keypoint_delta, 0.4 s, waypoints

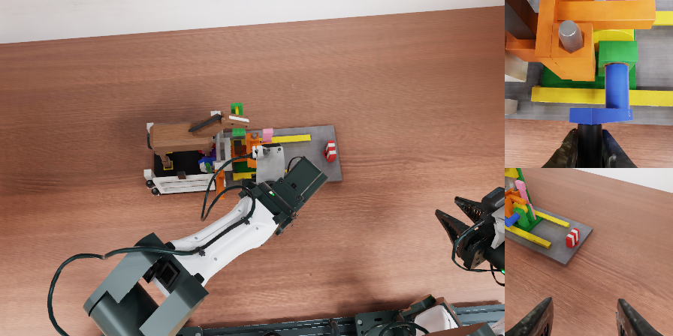R 351 693 170, -48 44 76, 85 0 53, 39. L 33 828 263, -11 82 56, 99 6 10, 12. Camera 910, 1 94 33, 100 -1 0

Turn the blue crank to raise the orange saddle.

R500500500496500497504500502 L511495499498497502523500506
